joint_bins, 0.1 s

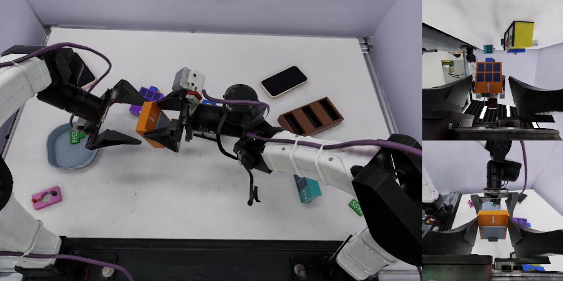R joints 43 103 56 47 -38 -1, 290 114 202, 15 99 1, 99 -15 1, 72. L joints 0 105 79 -74 50 -76, 300 153 165, -11 -77 -63, 99 -15 1, 95. Camera -2 8 698, 44 -3 -90, 0 -100 3

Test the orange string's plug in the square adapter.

128 128 128 128 128 128 83 128 128 128 128 128 128 255
